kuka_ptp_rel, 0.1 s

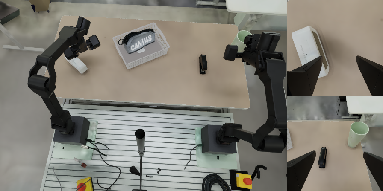R joints -1 70 74 -44 -1 1, 355 -411 280, 76 0 -64, -1 -100 -2, 86. L joints -12 107 89 -56 -15 -43, 412 364 116, 31 19 -93, 55 -84 1, 61. Camera -164 1 965, 37 2 -93, 6 -100 1

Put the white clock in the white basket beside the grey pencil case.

L: PTP_REL {A1 0.64, A2 -1.48, A3 -2.04, A4 -0.25, A5 -1.33, A6 -3.28}
L: GRIP(61.0)
